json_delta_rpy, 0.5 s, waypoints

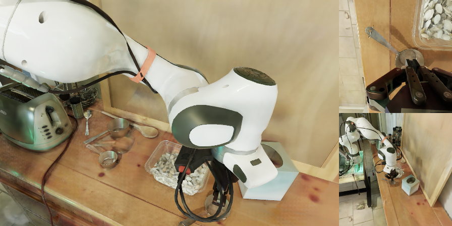R 394 -572 67, -1 0 -100, 100 9 -1, 9. Camera 78 -567 528, 75 34 -57, 44 -90 4

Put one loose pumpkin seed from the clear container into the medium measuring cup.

{"arm": {"position": {"x": 3.4, "y": -5.3, "z": -3.2}, "rotation": {"roll": 0.0, "pitch": -0.5, "yaw": -1.2}, "grip": 0.00}}
